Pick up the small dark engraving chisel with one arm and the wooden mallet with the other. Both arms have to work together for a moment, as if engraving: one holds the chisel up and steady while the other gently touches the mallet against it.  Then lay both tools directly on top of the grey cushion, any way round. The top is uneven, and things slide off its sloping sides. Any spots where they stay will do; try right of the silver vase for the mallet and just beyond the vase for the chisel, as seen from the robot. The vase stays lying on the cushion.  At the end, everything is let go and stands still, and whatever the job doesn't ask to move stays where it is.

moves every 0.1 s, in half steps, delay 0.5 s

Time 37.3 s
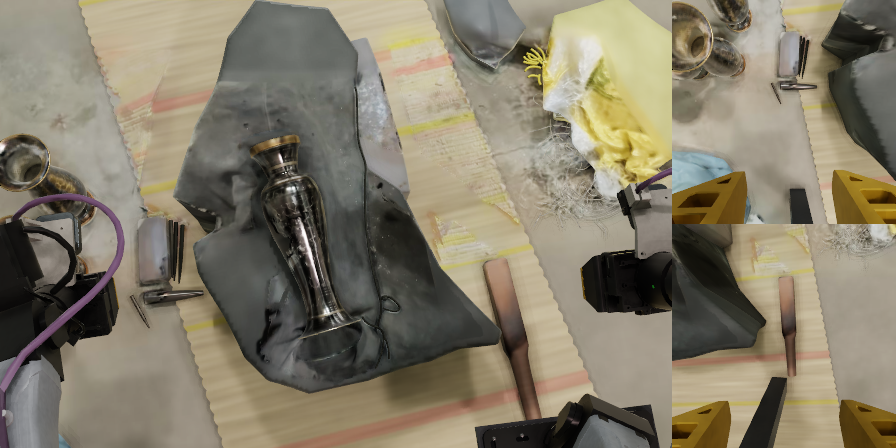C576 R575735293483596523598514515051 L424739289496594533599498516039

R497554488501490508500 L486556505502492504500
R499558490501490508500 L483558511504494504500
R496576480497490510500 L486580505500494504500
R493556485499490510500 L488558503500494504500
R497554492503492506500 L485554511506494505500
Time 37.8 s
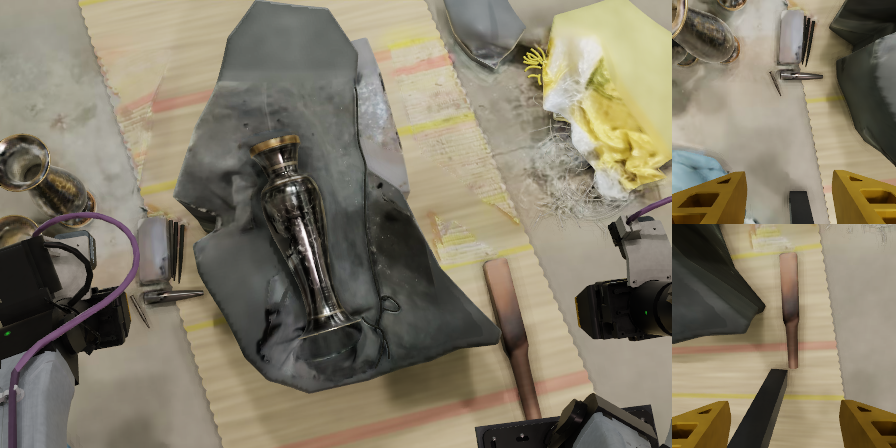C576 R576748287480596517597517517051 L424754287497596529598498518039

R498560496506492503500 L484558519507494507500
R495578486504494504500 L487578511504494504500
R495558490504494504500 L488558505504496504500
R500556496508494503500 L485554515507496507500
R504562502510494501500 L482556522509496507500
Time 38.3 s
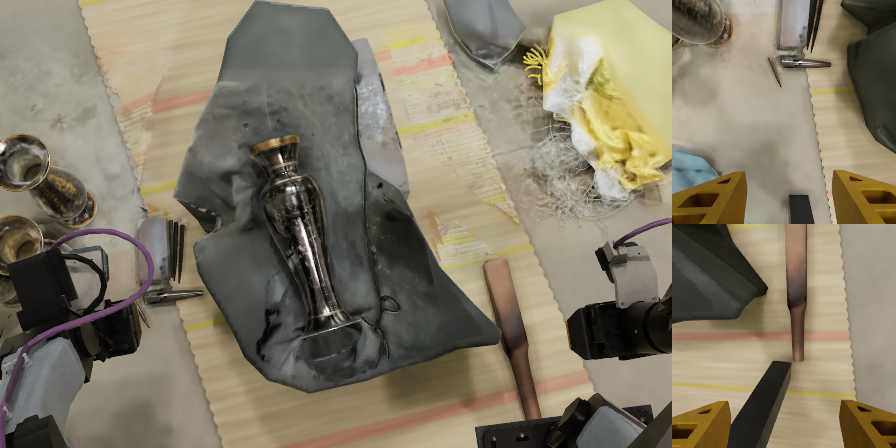C576 R576760283476596512596522518051 L424767286497597526598498519039

R497580492506494503500 L484578517506496505500
R496558496506494503500 L487556511504496504500
R502558504508494499500 L486552519507496507500
R505564509510496497500 L484556527509496507500
R496582496504496500500 L484578521504494504500
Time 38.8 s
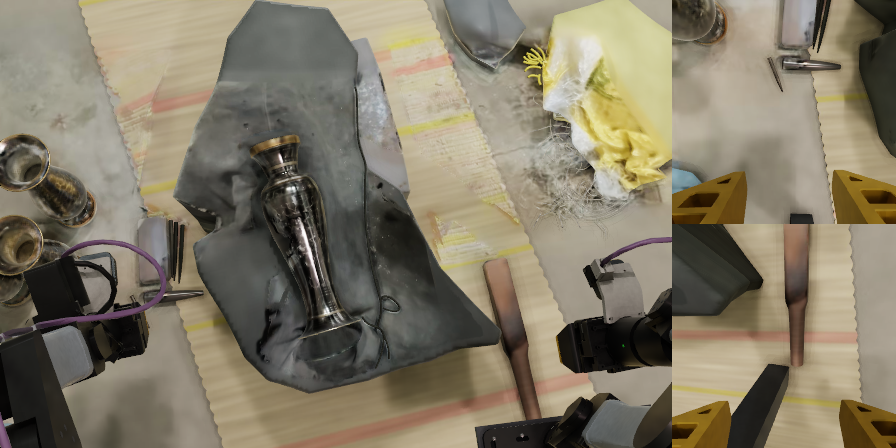C576 R576773279474596510595524519051 L423780286496597526598498520039

R496558496 L484556521504496504500
R503558506508496499500 L481552532509496507500
R507566509508496497500 L481556534509496507500
R498584498 L486580527504496504500
R500560502504496498500 L488558517502496504500
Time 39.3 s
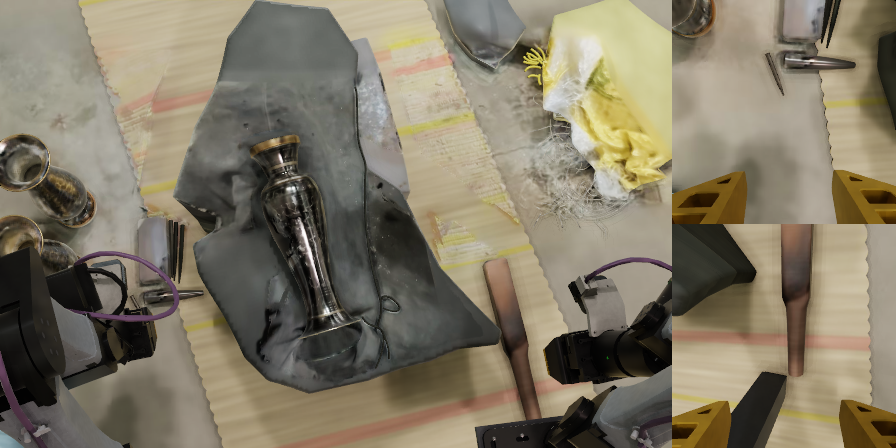C576 R575788276472596507594526520051 L424795285497597524598498520039

R507556511508496497500 L488552517504496504500
R511552513508496497500 L488548517504496504500
R500558500 L491556513
R495548493 L493552505
R496534498 L494536503
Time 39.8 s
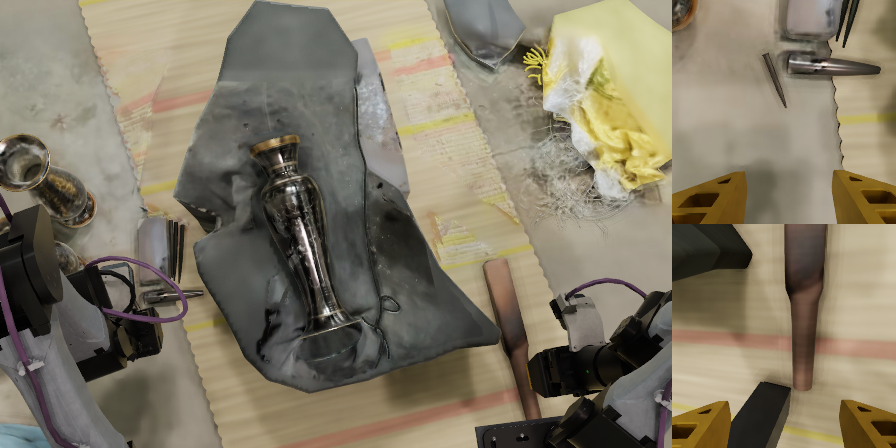C576 R572802273469595505594529520051 L422809288496597524598498521039

R498528498500496502500 L494530501
R498526498 L496526500
R495524493 L496528498
R489522487496496504500 L496526496
R487520485495496506500 L496526496
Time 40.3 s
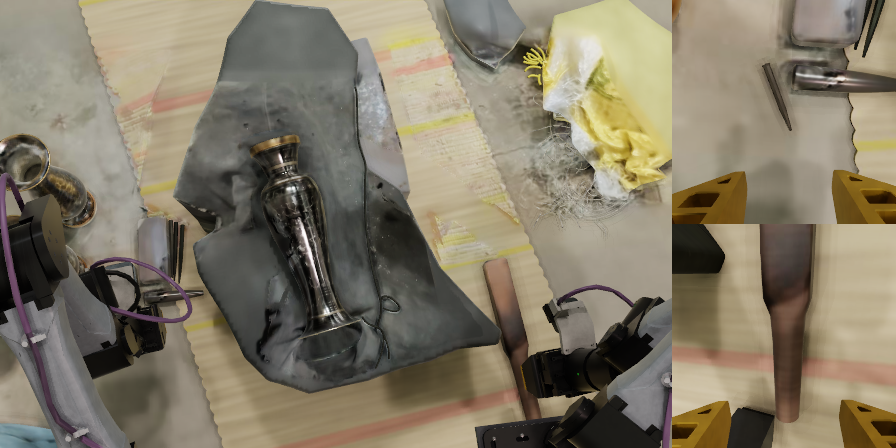C576 R573813274471596507594527521051 L421818291496597526598499522039

R489520487496496504500 L498524496
R491520487496496504500 L498526496496496502500
R491514489496496504500 L499520492494496501500
R491508489496496504500 L499514492496498502500
R491504489496496504500 L501510490
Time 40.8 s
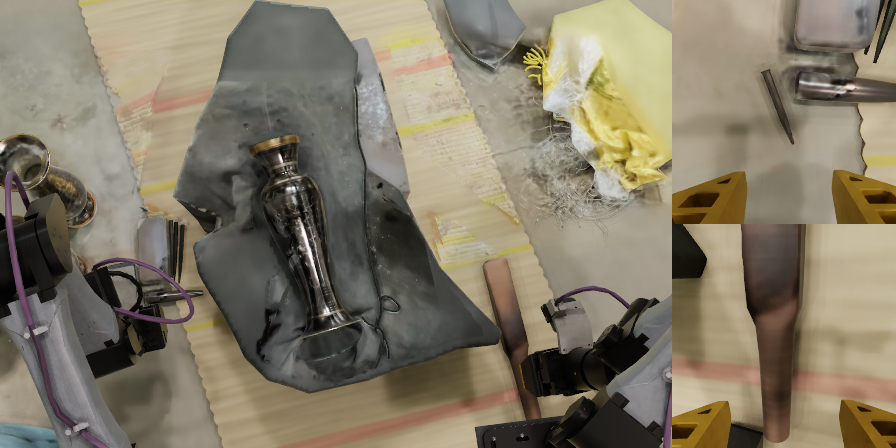C576 R574817274472596508594526522051 L421822292495596527598499522039

R489504487495498506500 L501510490
R489502487495498506500 L501510490
R489502487495498506500 L501510490494498501500
R489502487495496506500 L501510488494498501500
R489502487495496506500 L501510488494498501500
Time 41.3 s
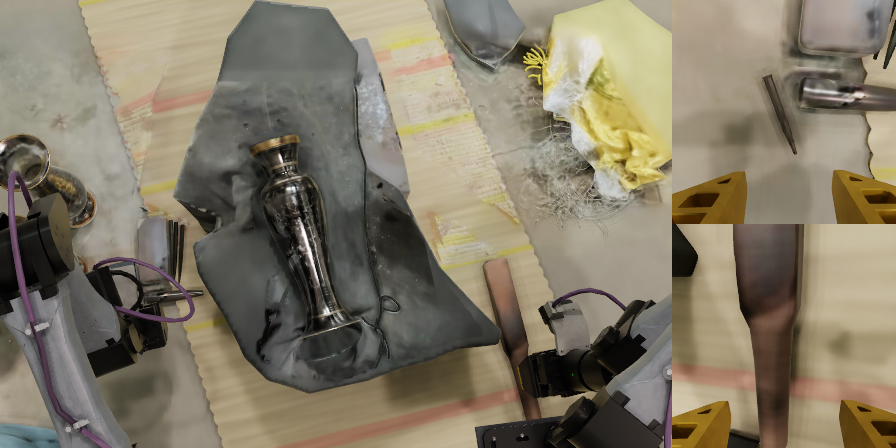C576 R574820274472596508594525522051 L420825293495596527597499523039

R489502487495496506500 L503510488
R489502487495496506500 L503510488
R489502487495498506500 L503510488
R487502487495498506500 L503510488
R487502485495498506500 L503510488
R487502485495498506500 L503508488
R489502487495498506500 L503506490
R489500489495500506500 L503504492
R489500489495500506500 L503504492
R489500489495500506500 L503504492
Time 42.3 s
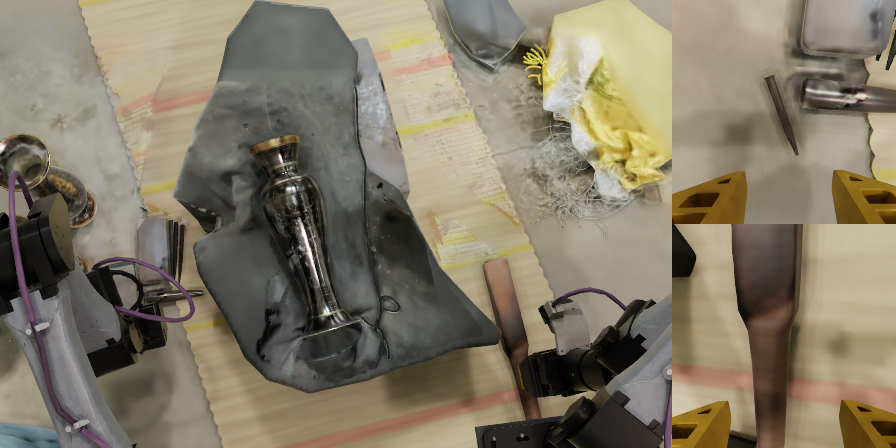C576 R574820274472596508594525523051 L420825293494596527597500524039

R489500489495500506500 L503504492
R489500489495500506500 L503504492
R489500489495500506500 L503504492
R489500489495500506500 L503504492
R489500489495500506500 L503502494
R491500489496500504500 L503502494
R493500491 L503502494
R496500496 L503502494
R496498498 L503502494
L503502494
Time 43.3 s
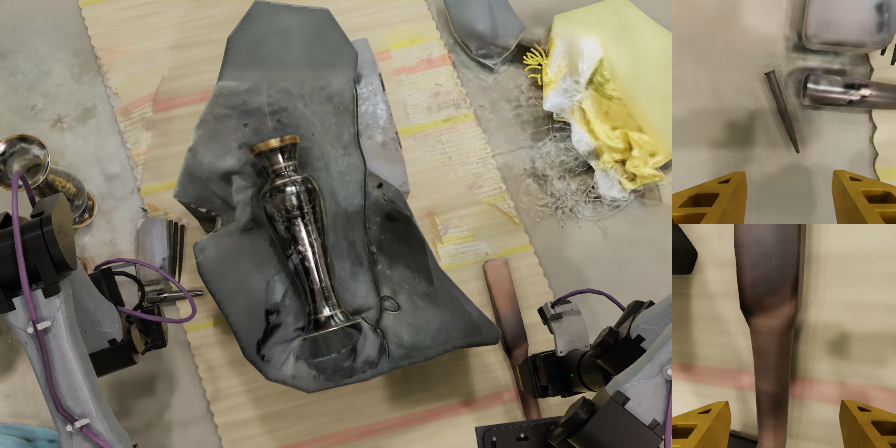C576 R573820274472596507594526523051 L420825292493596526597500524039

L500502496
R494506499 L498508502
R490514501500498502500 L497512508
R486526503 L495520512
R485532511 L495526512500502500500
R487534515 L497530510
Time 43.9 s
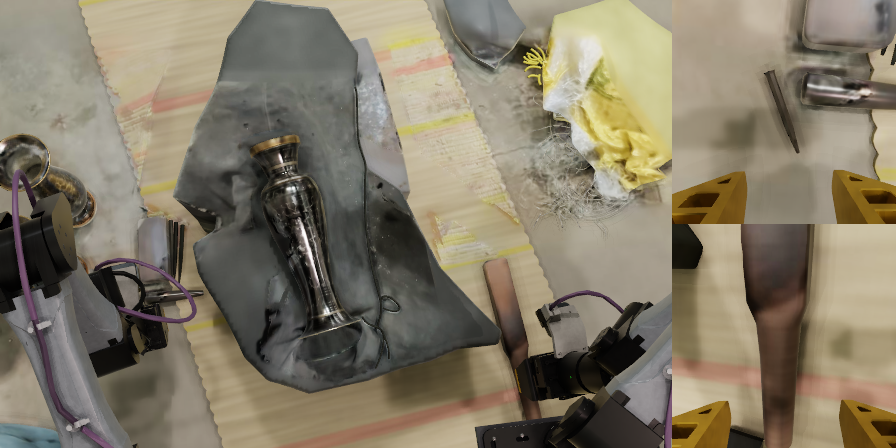C576 R573820273471595506594527523051 L420826292493596526597500524039

R494532522506502497500 L497528506
R500526524508504497500 L500522502
R502522526508504497500 L500516502
R502520524508504497500 L500514502
R498518522508504497500 L500514504
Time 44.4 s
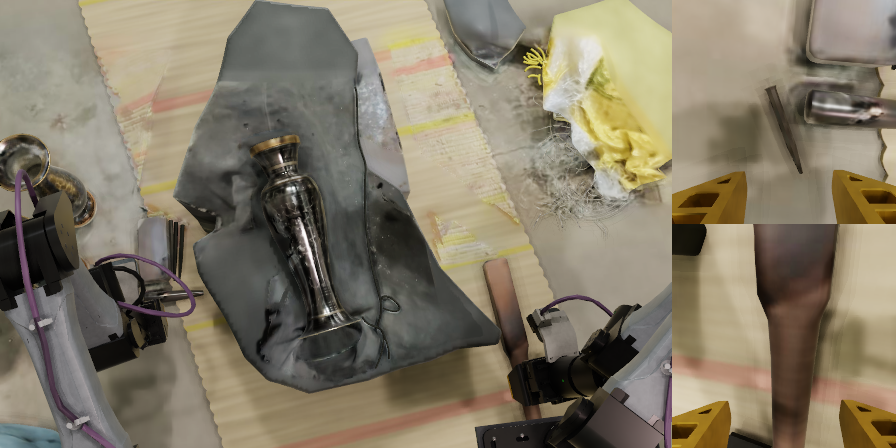C576 R570824271469595502592530524051 L419829294493596526597500524039

R500512520508504499500 L500510502
R500512522508504499500 L500510502
R502514524508504499500 L500510500
R500512522508504499500 L502510500
R498510520508504499500 L502508500
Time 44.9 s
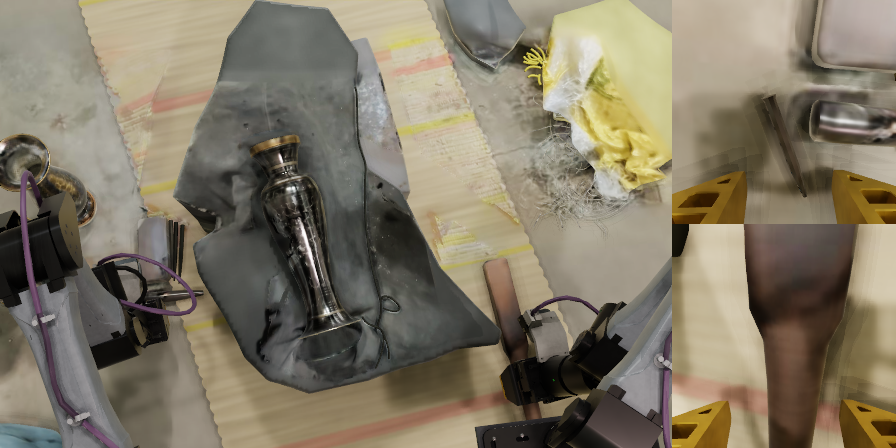C576 R568829271469595502593529524051 L419833295493596526597500524039

R500504520508504499500 L502506498
R500504520508502499500 L502504500
R502502522508502499500 L502504500
R502502522510502499500 L502504500
R502502522510502499500 L502504500
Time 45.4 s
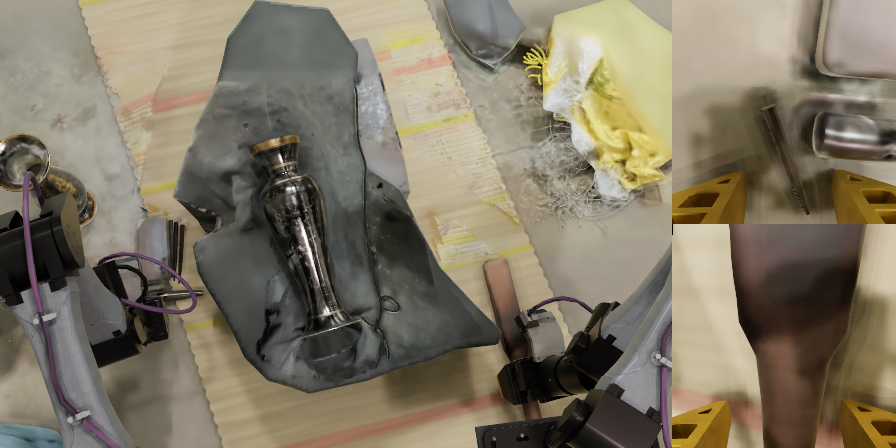C576 R568832272470595502593529524051 L419835296493596526597500524039

R502502522510502499500 L502504500
R502502520508502499500 L502504500
R502502520510502499500 L502504500
R502500522510502499485 L502502500500502500480
R502500520510502499485 L502500500500502500480
R502500520508502499460 L502500498498502498471
R500500518508502501463 L500500496498502498481
R500500518508502501473 L500500496498502500494
R500500518508502501473 L501500494
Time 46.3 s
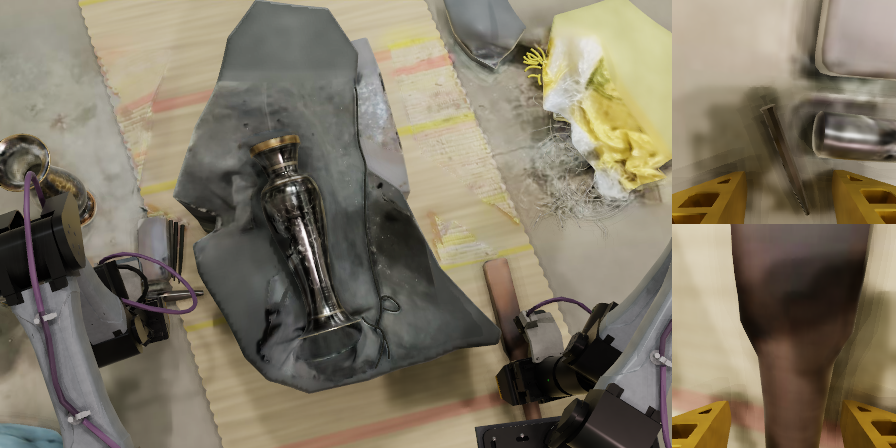C576 R568832271470595502593529523048 L419835296493596526597501524034

R500500518508502501473 L500500496
R500500518508502501490 L500500496
R507476517508502501490 L501478488
R515454515508502501490 L504456482
R525416512506502501490 L502418480
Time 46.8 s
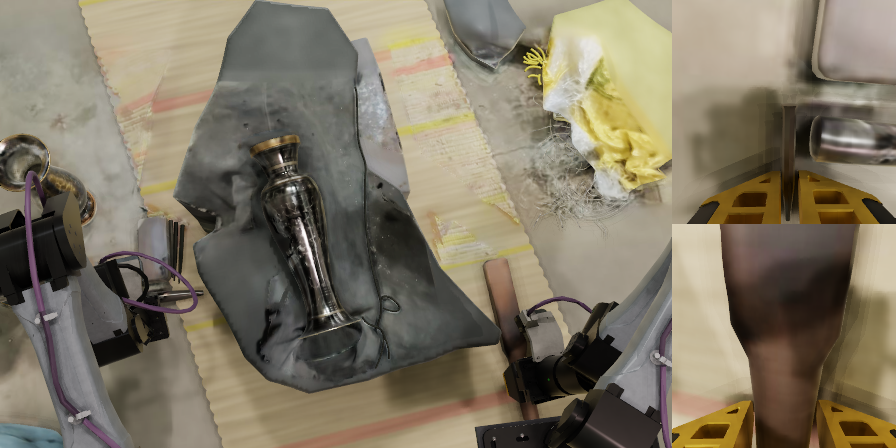C576 R568832272470595502593528523028 L419835297493596526597500523005

R535384511506500501490 L499382486504504500497
R535366513506496501490 L494356503514512501497
R529362509504494502490 L491350513520520500497
R514360505498490504490 L494352503518524498497
R500358504493490507490 L501354494516526495497
R487360509491490509490 L511356491515530493497
R477362510487492511490 L517358487513532491497
R459366506485492513490 L527362486511532489497
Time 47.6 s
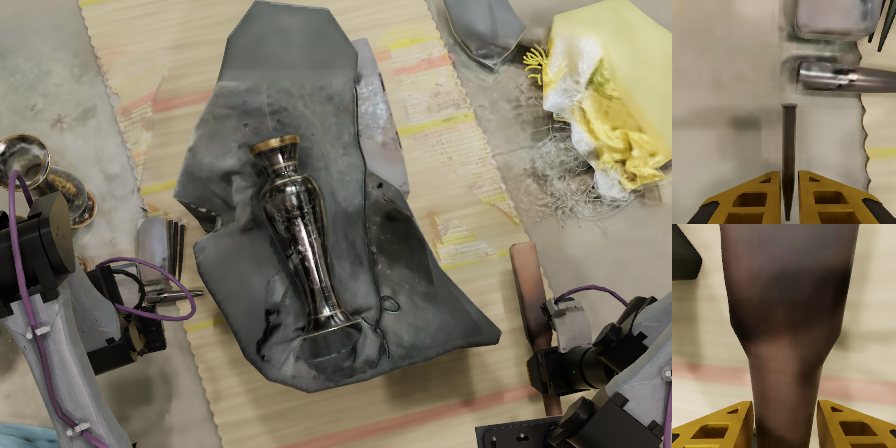C576 R575816276473596508594525521028 L421819291494597524598501521005

R449366506483496515490 L540366481509534489497
R443368511485500513490 L558372481507536487497
R434368516487502511490 L570380476505538484497
R419372513487500509490 L586390480504542482497
R409376510487498509490 L595392492506546482497
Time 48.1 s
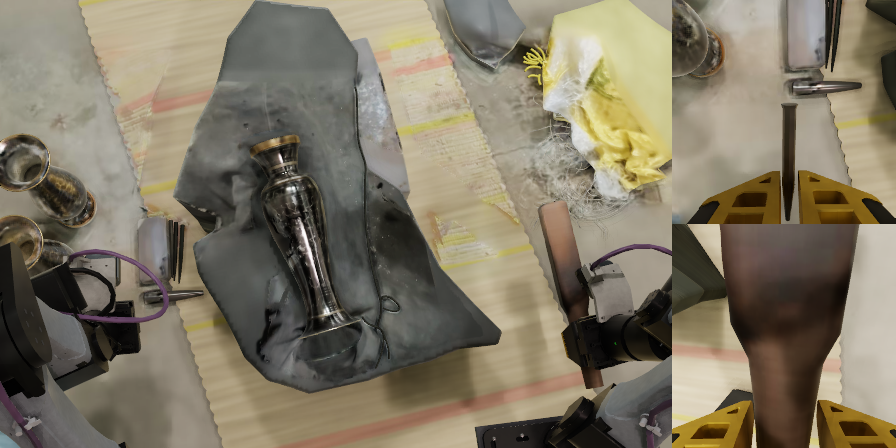C576 R580788283475596511594521527028 L419790291497593535600500508005

R399382507489498509490 L601390513512548483497
R397388507491500509490 L602388523515546485497
R391392508493502507490 L608392530517544485497
R389392510495502506490 L607394534519542486497
R398404513497504506490 L595408537519538486497
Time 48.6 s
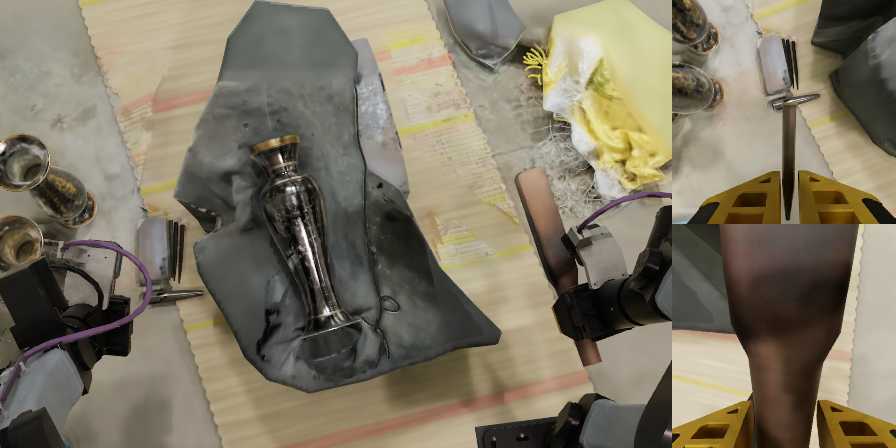C576 R570765289474596504591524534028 L427764291506590543599499488005

R410414514499506506490 L585420538519532486497
R419422513501508506490 L577426539521528488497
R417432513501506506490 L578436545521526488497
R411438512503504506490 L582444553519526488497
R408444514501504506490 L583452560519526486497
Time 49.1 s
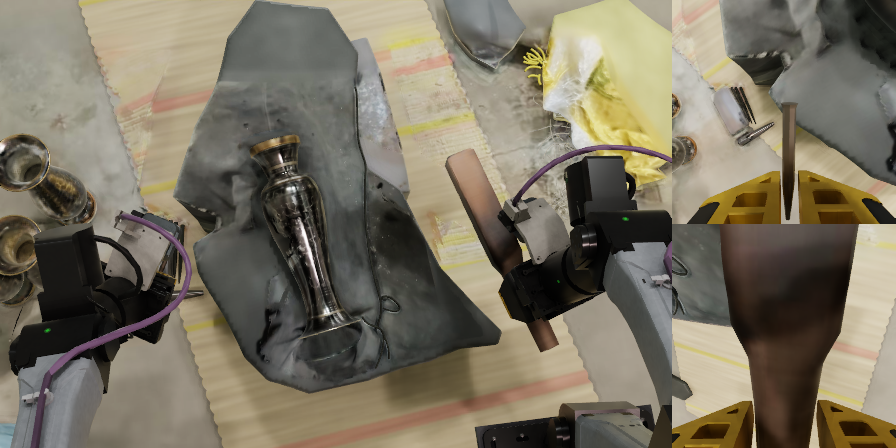C576 R549747291473596495587526542028 L445746297524586545591496459005

R410456514503504506490 L578456567523524486497
R418464515503504506490 L570456569527522486497
R428472514505504507490 L560456566527518486497
R438474517507504509490 L553456561527516486497
R450474520509504509490 L544456552525512486497
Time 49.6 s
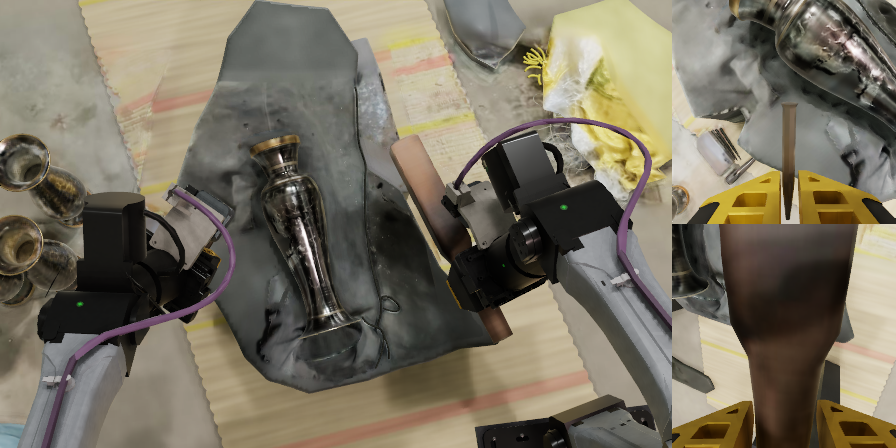C576 R533736292474596492585527545028 L460739302535583543582496443005

R454474522511504509490 L538456548525512486497
R454474524511502511490 L536456543523512486497
R456474524513502511490 L536456541523512488497
R456476524513502511490 L535456539521512488497
R456474524513500511490 L535456539521512488497
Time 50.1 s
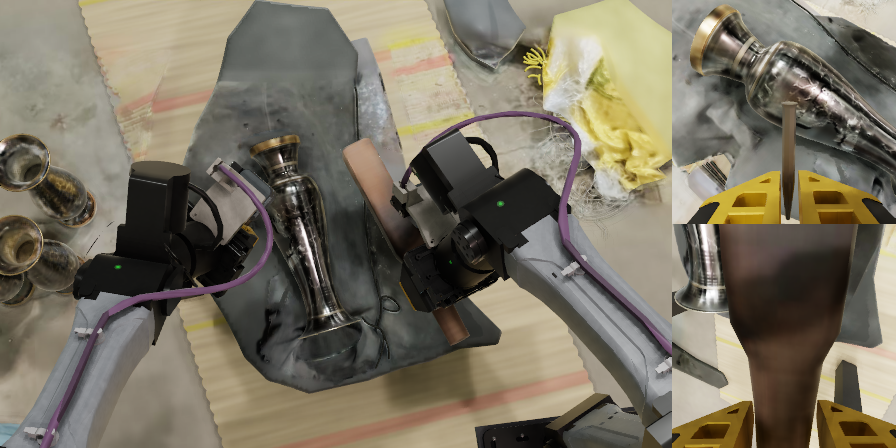C576 R522734291476596488585527545028 L470739309541581542575496434005

R455474526513500511490 L533458539521512488497
R455474526513500511490 L533458537521512488497
R464476525515502511490 L527458533521510490497
R468476525515502511490 L523456530521508490497
R472476526515502511490 L520456528519508490497
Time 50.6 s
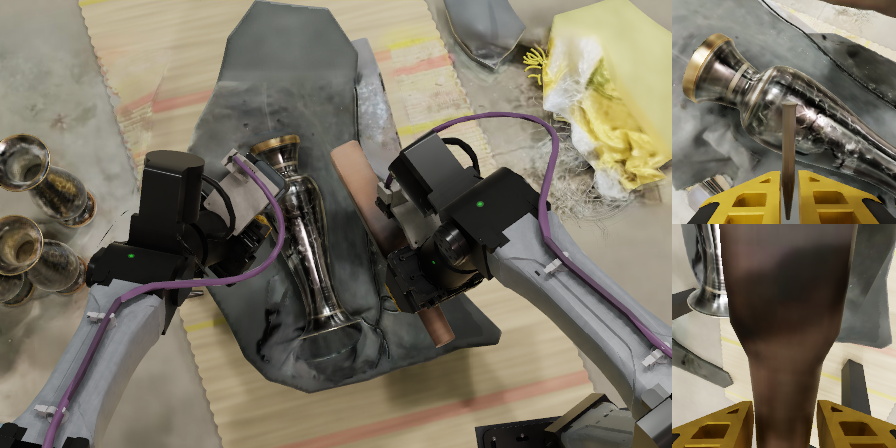C576 R518733290476596487585527545028 L473739312544579542572497431005

R474476526515500511490 L518458528519508490497
R474476526515500511490 L518458526519508490497
R474476526515500511490 L518460524519508490497
R474476526515500511490 L518460524519508490497
R474476526515500511490 L518460524519508490497
